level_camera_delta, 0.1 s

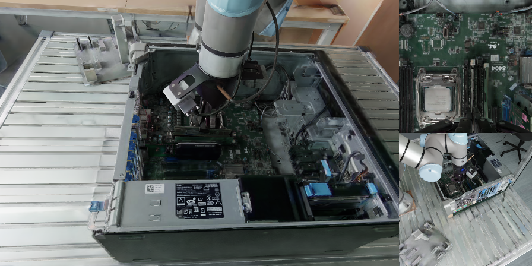R 48 431 361, -6 100 1, 5 1 -100, 1. Camera 494, 7 78 62, 100 -8 0

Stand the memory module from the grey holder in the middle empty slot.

R500502499500500500499
